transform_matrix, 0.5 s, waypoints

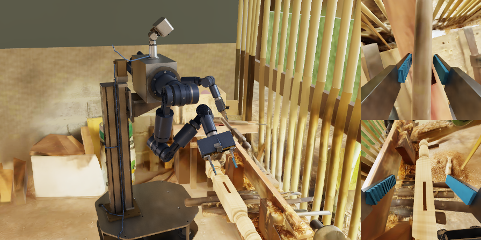R 216 -587 204, 3 -76 -65, -96 17 -24, 91. L 658 216 98, 29 -33 -90, -51 -85 14, 38. Base. Head -6 52. Camera -438 -1750 914, 33 88 -34, 93 -36 0
right matrix: -0.291 -0.956 0.033 0.216 -0.632 0.166 -0.757 -0.587 0.718 -0.241 -0.653 0.204; gripper: 0.091
left matrix: 0.806 -0.513 0.294 0.658 -0.418 -0.847 -0.330 0.216 0.418 0.143 -0.897 0.098; gripper: 0.038
base: 0.000 0.000 0.000
head: -0.096 0.899

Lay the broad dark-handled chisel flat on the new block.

right matrix: -0.291 -0.956 0.033 0.216 -0.632 0.166 -0.757 -0.587 0.718 -0.241 -0.653 0.205; gripper: 0.090
left matrix: 0.804 -0.520 0.289 0.655 -0.426 -0.842 -0.330 0.214 0.415 0.142 -0.898 0.104; gripper: 0.048
base: 0.000 0.000 0.001
head: -0.096 0.896
